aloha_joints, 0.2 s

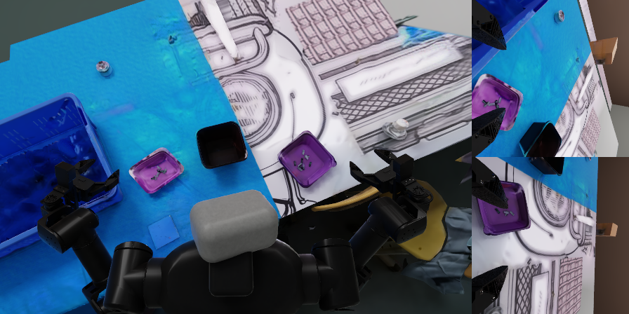R joints 4 -8 -47 -128 30 44 92, 381 -447 251, 76 31 -57, 41 -91 3, 92. L joints 13 14 44 -131 -17 54 -80, 373 431 235, 74 -34 -58, -40 -92 3, 92. Camera 41 -13 1323, 31 0 -95, -2 -100 -1
[0.225, 0.251, 0.773, -2.295, -0.291, 0.939, -1.401, 1.00, 0.061, -0.145, -0.828, -2.237, 0.516, 0.775, 1.605, 0.99]

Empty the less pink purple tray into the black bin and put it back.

[0.225, 0.251, 0.773, -2.295, -0.291, 0.939, -1.401, 1.00, 0.128, -0.183, -0.833, -2.137, 0.386, 0.550, 1.556, 0.86]
